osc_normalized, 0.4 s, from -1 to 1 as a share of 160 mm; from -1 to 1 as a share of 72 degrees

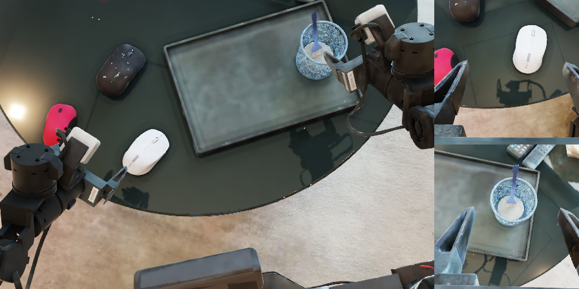R 419 -293 223, 75 19 -63, 28 -96 4, 80. L 330 158 159, 54 -46 -71, -68 -73 -5, 91. Camera 100 -3 1081, 22 -4 -97, -20 -98 0

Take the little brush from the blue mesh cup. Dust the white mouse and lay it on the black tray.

[0.180, 0.029, -0.149, 0.000, 0.036, 0.016, -0.61, 0.058, -0.169, -0.206, 0.013, 0.030, -0.072, -0.80]
